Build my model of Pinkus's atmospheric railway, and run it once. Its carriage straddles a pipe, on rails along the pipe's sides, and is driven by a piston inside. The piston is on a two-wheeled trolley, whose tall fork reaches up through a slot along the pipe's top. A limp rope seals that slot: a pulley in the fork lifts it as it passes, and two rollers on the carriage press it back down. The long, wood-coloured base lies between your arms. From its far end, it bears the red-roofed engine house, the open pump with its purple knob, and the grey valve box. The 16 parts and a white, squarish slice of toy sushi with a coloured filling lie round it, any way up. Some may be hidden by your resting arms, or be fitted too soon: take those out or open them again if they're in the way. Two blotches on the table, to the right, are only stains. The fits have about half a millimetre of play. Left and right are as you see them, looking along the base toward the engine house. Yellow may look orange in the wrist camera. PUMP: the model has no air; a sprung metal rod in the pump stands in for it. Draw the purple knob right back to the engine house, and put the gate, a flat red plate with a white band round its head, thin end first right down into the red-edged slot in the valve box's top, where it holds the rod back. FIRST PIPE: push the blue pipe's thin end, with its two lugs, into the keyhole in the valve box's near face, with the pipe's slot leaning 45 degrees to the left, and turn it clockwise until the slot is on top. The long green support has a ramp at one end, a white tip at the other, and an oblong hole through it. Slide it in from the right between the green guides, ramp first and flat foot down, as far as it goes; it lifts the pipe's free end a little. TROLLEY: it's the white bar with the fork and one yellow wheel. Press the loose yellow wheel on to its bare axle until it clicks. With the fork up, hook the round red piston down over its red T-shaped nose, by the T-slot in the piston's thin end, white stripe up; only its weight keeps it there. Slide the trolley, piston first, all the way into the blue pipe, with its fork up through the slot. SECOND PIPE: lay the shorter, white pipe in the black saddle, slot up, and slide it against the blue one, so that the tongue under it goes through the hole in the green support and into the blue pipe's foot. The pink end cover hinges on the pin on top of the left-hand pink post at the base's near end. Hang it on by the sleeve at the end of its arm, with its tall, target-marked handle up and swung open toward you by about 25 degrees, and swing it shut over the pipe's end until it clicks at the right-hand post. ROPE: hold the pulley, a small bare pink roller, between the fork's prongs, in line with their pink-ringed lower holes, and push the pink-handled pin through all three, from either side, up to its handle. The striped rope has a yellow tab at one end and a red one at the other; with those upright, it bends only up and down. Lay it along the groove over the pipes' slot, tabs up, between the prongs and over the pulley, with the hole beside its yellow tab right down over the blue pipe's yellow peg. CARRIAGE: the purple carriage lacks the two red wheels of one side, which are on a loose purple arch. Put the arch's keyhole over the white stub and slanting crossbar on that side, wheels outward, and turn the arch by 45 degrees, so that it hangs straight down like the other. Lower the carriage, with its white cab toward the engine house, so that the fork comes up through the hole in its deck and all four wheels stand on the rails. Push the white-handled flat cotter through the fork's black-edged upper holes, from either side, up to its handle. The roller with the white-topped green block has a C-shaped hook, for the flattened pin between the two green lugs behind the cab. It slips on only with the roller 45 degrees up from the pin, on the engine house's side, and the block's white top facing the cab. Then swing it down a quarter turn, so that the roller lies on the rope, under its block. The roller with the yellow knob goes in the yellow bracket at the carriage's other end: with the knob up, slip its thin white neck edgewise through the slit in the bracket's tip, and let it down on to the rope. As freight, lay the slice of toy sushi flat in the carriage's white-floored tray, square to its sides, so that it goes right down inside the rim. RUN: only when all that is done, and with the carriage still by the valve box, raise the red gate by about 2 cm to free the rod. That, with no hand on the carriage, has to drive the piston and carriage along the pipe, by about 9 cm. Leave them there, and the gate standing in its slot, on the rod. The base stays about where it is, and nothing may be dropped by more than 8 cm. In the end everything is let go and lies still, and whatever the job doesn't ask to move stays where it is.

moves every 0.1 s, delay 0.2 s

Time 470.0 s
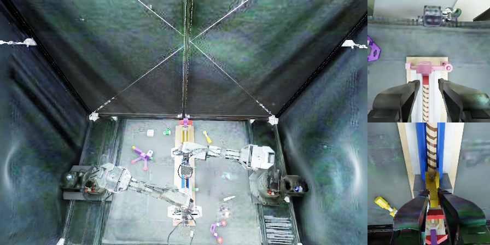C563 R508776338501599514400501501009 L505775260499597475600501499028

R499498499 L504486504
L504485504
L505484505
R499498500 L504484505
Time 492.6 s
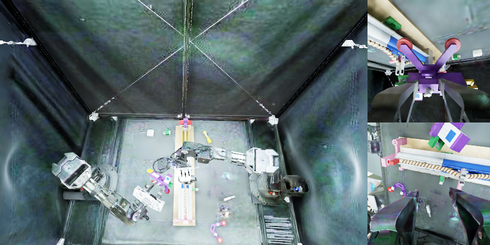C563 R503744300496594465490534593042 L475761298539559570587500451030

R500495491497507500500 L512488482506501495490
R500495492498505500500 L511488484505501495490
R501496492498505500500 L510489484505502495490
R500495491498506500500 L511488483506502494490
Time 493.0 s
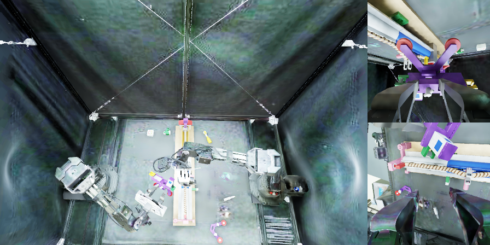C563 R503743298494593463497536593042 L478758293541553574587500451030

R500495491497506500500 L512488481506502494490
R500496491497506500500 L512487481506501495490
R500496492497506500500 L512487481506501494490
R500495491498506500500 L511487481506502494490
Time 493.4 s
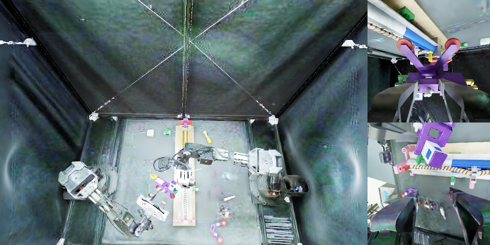C563 R503741296491592462504538592042 L481756289544546577587501450030

R501496492498505500500 L509488484505502495490
R500496492498505500500 L510488483505502495490
R500496493497506500500 L511487483505501494490
R500496492497506500500 L511487482506501494490
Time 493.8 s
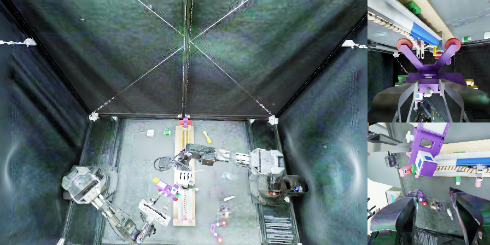C563 R503740294489591461510540591042 L484754285545540580587501450030

R500496492498506500500 L510487482506502495490
R500496493498506500500 L509487482505502495490
R500496492498505500500 L509487483505502495490
R500497493498505500500 L508488484505502495490
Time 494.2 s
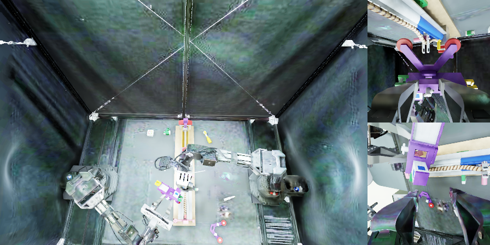C563 R502739292486591460517542589042 L487752281547533582587501450030

R500498494498504500500 L507488486504502495490
R501497492498505500500 L505490489502502496490
R500496491497507499500 L503491492501501497490
R500495491497507499500 L501493493
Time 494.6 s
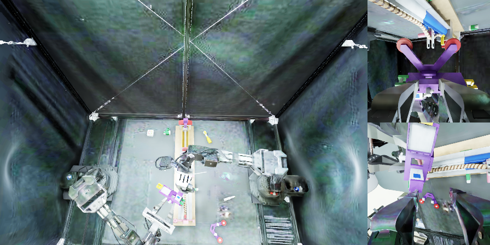C563 R502738290484590459523543587042 L489750278548528583586501450030

R500496492497507500500 L501493494
R500496492498506500500 L501493494
R500497493498505500500 L501493494500502497490
R500497493498504500500 L501494495
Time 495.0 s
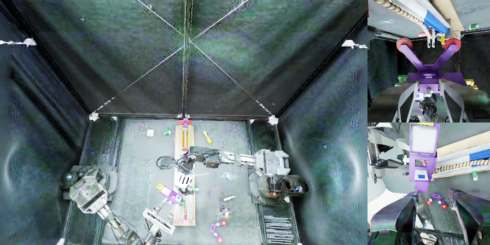C563 R502736288482589458530545584042 L490750277548527583587501450030

R500497494498504500500 L500496497
R500498494498505500500 L500497499
R500498493498505500500 L500498500
R500497493498505500500 L500498500
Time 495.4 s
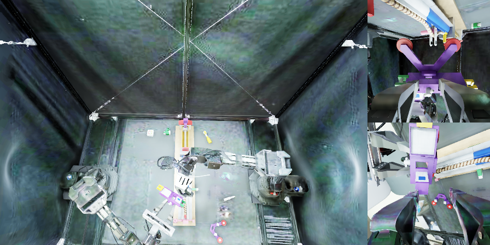C563 R502735287480588458535547581042 L490749276550526583586500449030

R500497493498505500500
R500498493498505500500
R500498493498504500500
R500498494498505499500
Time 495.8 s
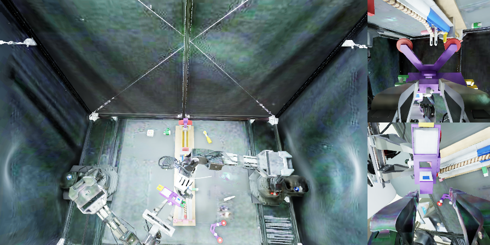C563 R502734285477588458540548578042 L490749276550526583586500449030

R500499494498504499500
R500499496
R500500497
hold
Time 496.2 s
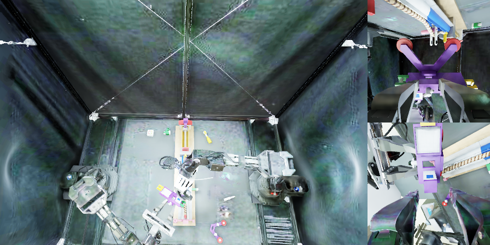C563 R502733284475587457545549575042 L490748276550526583586499449030

hold
hold
R499504496
R499508494
R499510493
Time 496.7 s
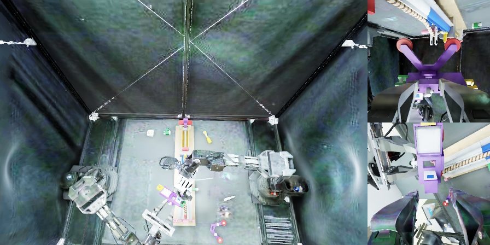C563 R502733283475587457545549574042 L490748276550526583586499449030

R498510494
R498509495
R498509496499500500500
R498508497
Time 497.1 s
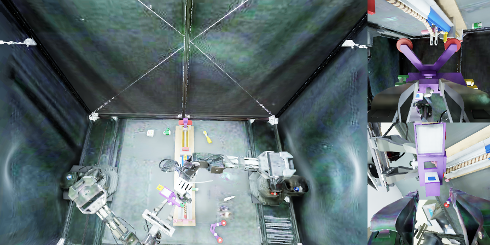C563 R501736281475587457545550574042 L490748276550526583586499448030

R498508497
R499508497
R499508497
R498508496
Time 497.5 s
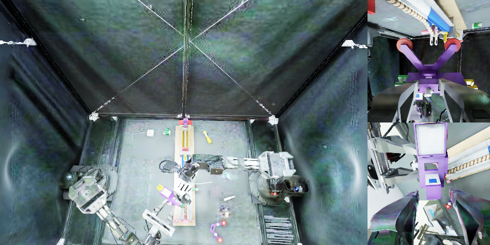C563 R501737280474586456545551573042 L490748276550526583586499448030

R498508496
R498509496
R498510497
R498509498
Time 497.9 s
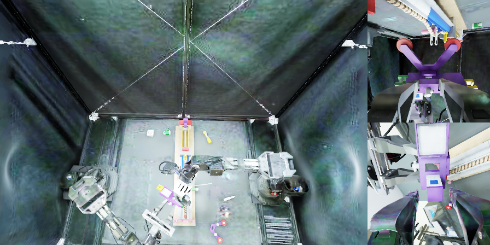C563 R500738279474586456545551573042 L490748276550526583586499448030

R498510498
R498511498
R497512497
R497512496
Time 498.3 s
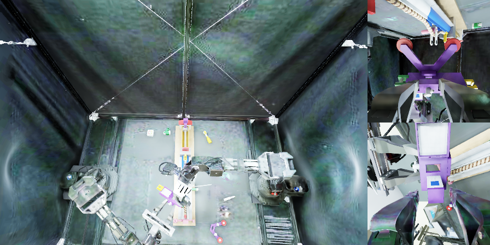C563 R500739279473586456545551573042 L490748276550526583586499448030

R498512497
R499511498
R499508499
R499507500
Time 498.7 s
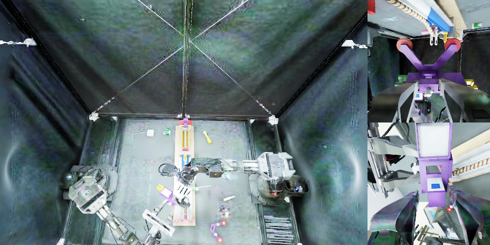C563 R500741278474586456545551573042 L490748276550526583586499448030

R499507500
R499507500
R499505500
R500503500
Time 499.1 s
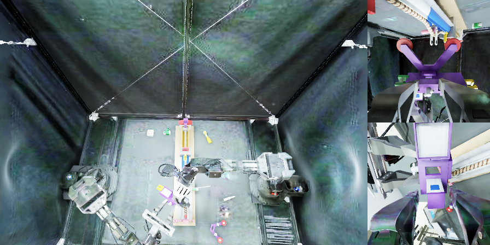C563 R500742278474586456545551573042 L490748276550526583586499448030

hold
hold
hold
R500501500500500500460
R500501500500500500460
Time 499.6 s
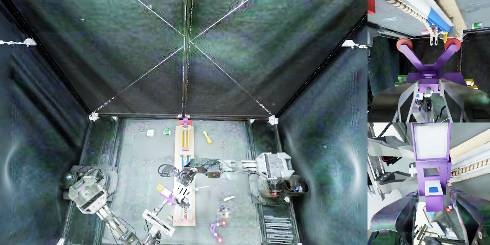C563 R499743277475586456545550574042 L490748276550526583586499448030

R500499500500500500472
R500500500500500500479
R500499500500500500479
R500499500500500500479
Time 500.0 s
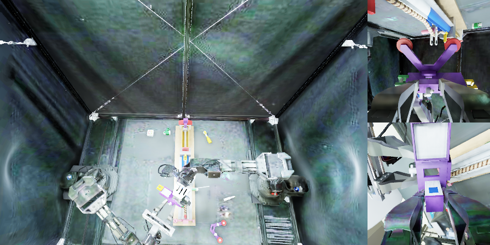C563 R499743277475586456545551574022 L490748276550526583586499448030

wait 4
L500500500500500500514
L500500500500500501510
L500500500501500500508
hold
hold
hold
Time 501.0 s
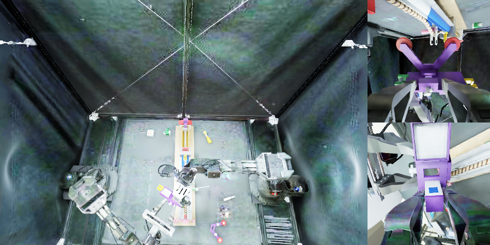C563 R500743277475586456545550574022 L490748276550526583586499448039

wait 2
L496499494
L492497487
L494497487
L494497486
L495498487
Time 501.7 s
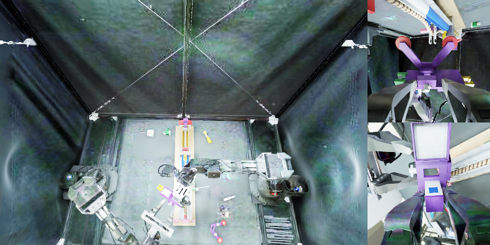C563 R500743277475586456545550574022 L488747274550525583586499449039

L495499486
L496500487
L496500489
L497499490
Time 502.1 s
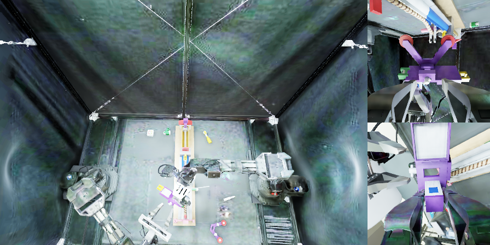C563 R500743277475586456545550574022 L486746270550525583586499449039

L497500490
L497500490
L498501492
L499501495
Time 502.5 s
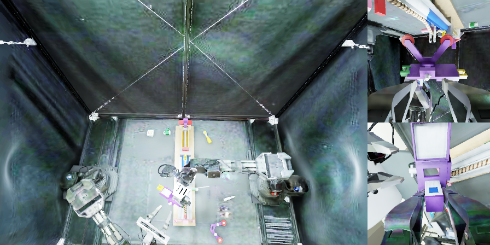C563 R499743277475586456545550574022 L485745268550525583586499449039

L500501496
L501501497
L501502497
L501502497
L501502497
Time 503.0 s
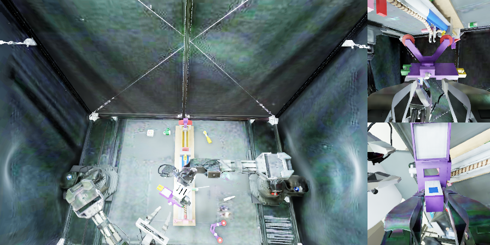C563 R499743277475586456545550574022 L484745267550525583586499449039

L501501498
hold
hold
hold
